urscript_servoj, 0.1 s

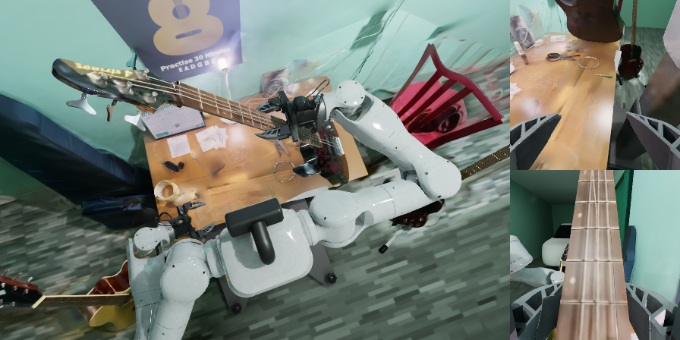R joints -39 1 49 -123 95 8 54, 302 -90 557, 6 100 -4, 100 -6 -1, 53. L joints 149 -54 -121 -130 -12 -1 -72, 161 164 181, 17 -81 -56, -98 -20 0, 79. Camera 17 8 1245, 23 -7 -97, -31 -95 -1
servoj([-0.6866, 0.0222, 0.8602, -2.1488, 1.6512, 0.1367, 0.9442]) # right
rq_move(82) # right
servoj([2.5927, -0.9451, -2.1075, -2.2661, -0.2109, -0.0157, -1.2509]) # left
rq_move(0) # left

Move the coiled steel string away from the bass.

servoj([-0.6822, 0.0237, 0.8645, -2.1441, 1.6578, 0.1386, 0.9436]) # right
rq_move(215) # right
servoj([2.5658, -0.9517, -2.0722, -2.2464, -0.1946, -0.0145, -1.2435]) # left
